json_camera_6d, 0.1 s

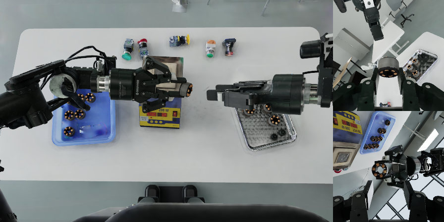R 107 -41 530, -85 -7 52, -52 29 -81, 49. L 33 -57 594, 99 3 16, -11 87 49, 33. Camera 859, -3 -28 -96
{"right": {"position": [0.107, -0.041, 0.530], "rotation": [0.095, 0.955, 0.279, -0.519, 0.287, -0.805], "gripper": 0.049}, "left": {"position": [0.033, -0.057, 0.594], "rotation": [0.123, 0.497, -0.859, -0.110, 0.867, 0.486], "gripper": 0.033}}

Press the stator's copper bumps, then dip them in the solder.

{"right": {"position": [0.123, -0.040, 0.524], "rotation": [0.104, 0.947, 0.304, -0.514, 0.313, -0.799], "gripper": 0.051}, "left": {"position": [0.030, -0.067, 0.605], "rotation": [0.147, 0.609, -0.779, -0.213, 0.789, 0.577], "gripper": 0.022}}
